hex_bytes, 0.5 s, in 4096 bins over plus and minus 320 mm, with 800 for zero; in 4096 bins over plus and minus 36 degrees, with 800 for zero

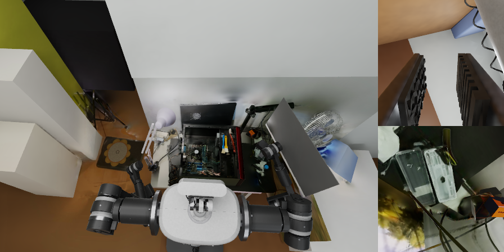R 506 1304 588, 3 95 32, -72 -20 66, 80. L -268 1427 241, 51 40 -77, 85 -36 37, 19. Camera 1492, -1 85 52, 100 1 0

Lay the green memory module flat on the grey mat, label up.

800800800800800800000694AB59F287A4A389BC4B
